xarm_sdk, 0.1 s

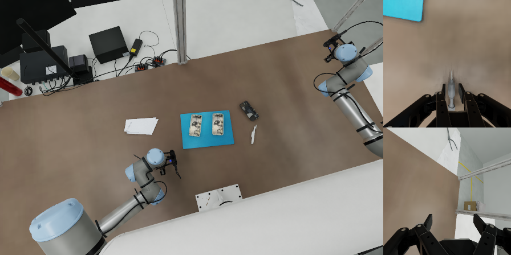R 677 -881 267, 41 -58 -70, 13 -73 67, 88. L 330 277 31, 0 0 -100, -100 0 0, 32. Camera 137 165 1337, 28 -9 -96, -26 -97 1
right.set_servo_cartesian([676.7, -880.6, 267.4, 136.1, -13.1, 22.3])
right.set_gripper_position(850)
left.set_servo_cartesian([330.3, 277.4, 31.0, 179.8, -0.1, -89.9])
left.set_gripper_position(308)

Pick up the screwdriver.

left.set_servo_cartesian([330.9, 276.4, 25.1, 179.8, 0.1, -89.8])
left.set_gripper_position(311)
